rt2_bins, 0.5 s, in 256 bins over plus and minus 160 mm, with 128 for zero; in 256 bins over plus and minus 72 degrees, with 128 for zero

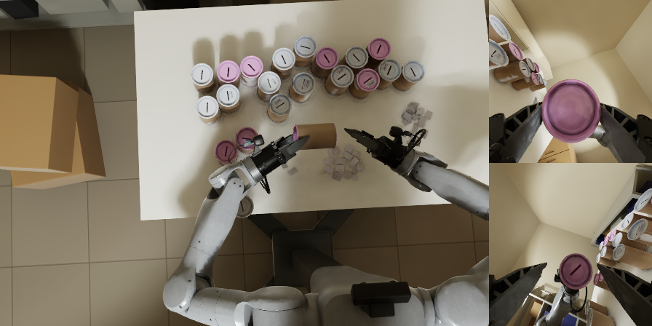R 430 -49 265, 47 87 17, 34 0 -94, 82. L 426 79 258, 48 -87 11, -31 -6 95, 70. Camera 253 253 1490, 9 0 -100, -6 -100 0

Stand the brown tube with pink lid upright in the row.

0 128 127 128 128 128 128 2 129 125 131 125 126 128 74
